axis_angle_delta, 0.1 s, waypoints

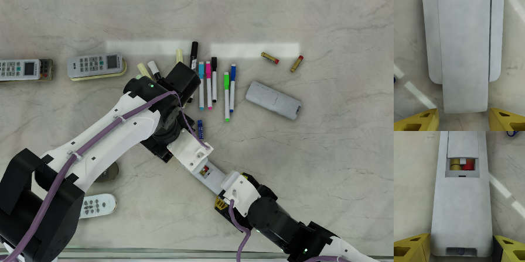R 186 -59 14, 48 57 -67, 77 -64 0, 44. L 284 56 16, -18 -14 -97, -76 65 4, 36. Camera 151 -1 847, 20 1 -98, 0 -100 -1

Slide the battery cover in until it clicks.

right position: -0.1 0.0 -0.1; rotation: 0.54 0.72 -0.44 0.3; gripper: 3.4
left position: 1.9 -1.1 0.4; rotation: -0.35 -0.92 0.17 1.7; gripper: 3.5
